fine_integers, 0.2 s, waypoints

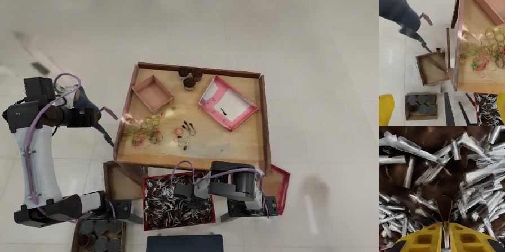R 43 -78 -106, -1 0 -100, 96 -29 -1, 7. L 272 346 306, 47 -3 -88, -1 -100 2, 94. Camera -107 -20 970, 46 -3 -89, -2 -100 2
4322,-7773,-10554,-25218,-18680,141,697,27201,34580,30626,30217,-130,7586,9440

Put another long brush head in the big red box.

4388,-7891,-10580,-25282,-18718,157,0,27200,34582,30632,30214,-130,7588,9440
